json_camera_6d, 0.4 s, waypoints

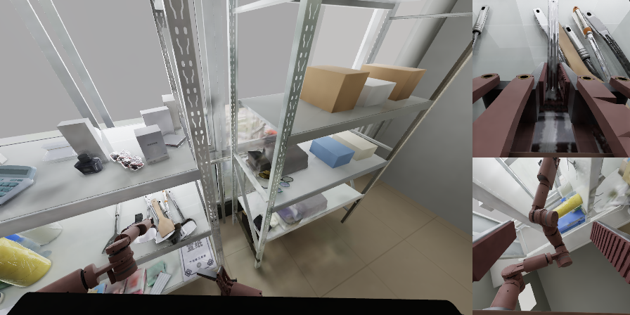R -118 375 471, -96 -15 25, -13 99 10, 81. L -445 316 801, -25 14 96, 94 -21 28, 14. Base. Camera 811, 0 -79 -61
{"right": {"position": [-0.118, 0.375, 0.471], "rotation": [0.259, -0.065, 0.964, -0.129, 0.986, 0.101], "gripper": 0.081}, "left": {"position": [-0.445, 0.316, 0.801], "rotation": [-0.242, -0.967, 0.079, 0.938, -0.212, 0.276], "gripper": 0.014}, "base": [0.000, 0.000, 0.000]}

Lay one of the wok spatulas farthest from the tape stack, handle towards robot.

{"right": {"position": [-0.118, 0.375, 0.471], "rotation": [0.259, -0.065, 0.964, -0.129, 0.986, 0.101], "gripper": 0.081}, "left": {"position": [-0.371, 0.341, 0.760], "rotation": [-0.469, -0.876, 0.115, 0.879, -0.475, -0.031], "gripper": 0.000}, "base": [0.000, 0.000, 0.000]}
